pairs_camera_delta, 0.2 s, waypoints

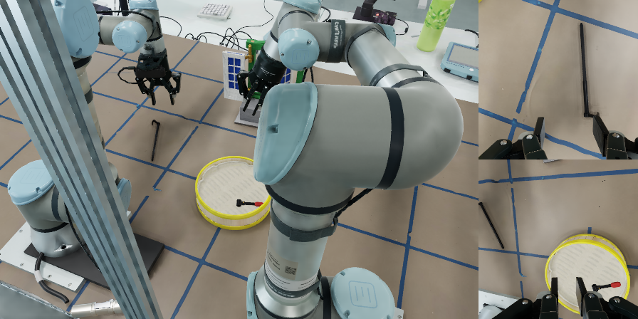R 31 -134 1045, -32 64 69, 89 46 -2, 23. L -244 -186 1282, 5 78 62, -100 1 6, 56. Camera 928, 0 -68 -73

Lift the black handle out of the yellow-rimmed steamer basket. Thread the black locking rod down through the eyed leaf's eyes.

R: position x=-1 y=+116 z=+0 rotation rx=+11.8 ry=-27.1 rz=-39.4 grip=-1 | L: position x=-35 y=+36 z=+40 rotation rx=-20.8 ry=-3.9 rz=+0.2 grip=-1
